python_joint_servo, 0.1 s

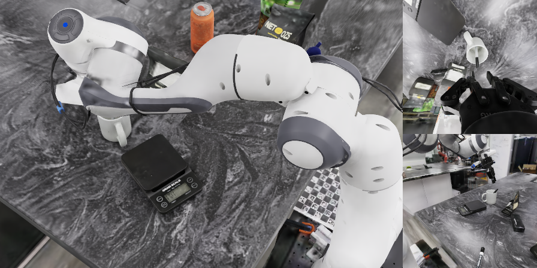R joints -4 16 11 -89 -27 110 83, 681 -29 181, 15 -37 -92, 94 35 2, 40. Camera 60 600 1186, 28 -50 -82, -87 -50 0
arm.servo_j([-0.073, 0.278, 0.186, -1.558, -0.471, 1.920, 1.446])
arm.gripper.move(0.040)

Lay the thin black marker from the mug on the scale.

arm.servo_j([-0.060, 0.305, 0.178, -1.515, -0.495, 1.879, 1.477])
